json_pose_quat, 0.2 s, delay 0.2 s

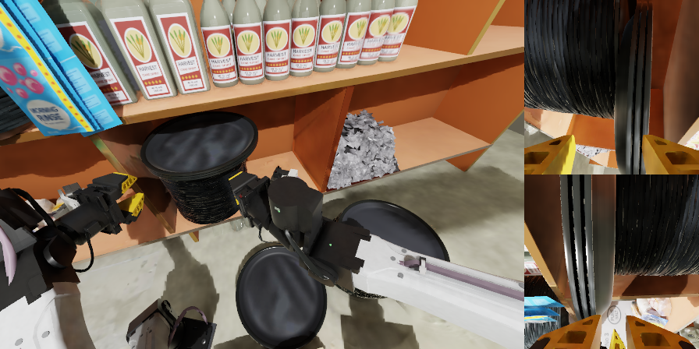R 261 144 567, 64 77 -7, -4 -6 -100, 15. L 215 371 580, 97 -6 -24, 24 -8 97, 42. Camera -6 18 865, 70 17 -69, 15 -98 -8
{"right": {"position": [0.261, 0.144, 0.567], "rotation": [0.641, -0.687, 0.247, -0.235], "gripper": 0.015}, "left": {"position": [0.215, 0.371, 0.580], "rotation": [0.435, 0.593, 0.519, 0.435], "gripper": 0.042}}

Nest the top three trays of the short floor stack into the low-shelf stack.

{"right": {"position": [0.265, 0.153, 0.582], "rotation": [0.655, -0.675, 0.241, -0.239], "gripper": 0.014}, "left": {"position": [0.213, 0.369, 0.586], "rotation": [0.433, 0.594, 0.511, 0.445], "gripper": 0.041}}
